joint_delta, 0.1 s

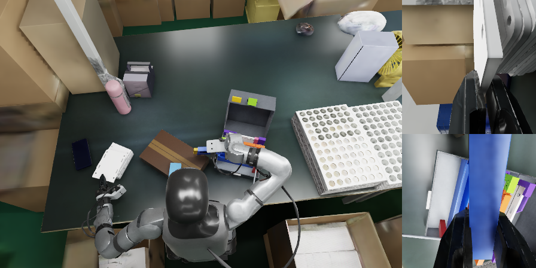R joints -111 -73 82 -30 43 67 49, 285 -135 203, 29 6 -95, 96 -2 29, 17. L joints 22 59 6 22 30 -15 38, 234 413 89, 98 21 -6, -5 -1 -100, 6. Camera -131 -30 1120, 47 0 -88, -5 -100 -2

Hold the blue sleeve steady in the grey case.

R500500500500500500500483 L554516567266443669367494
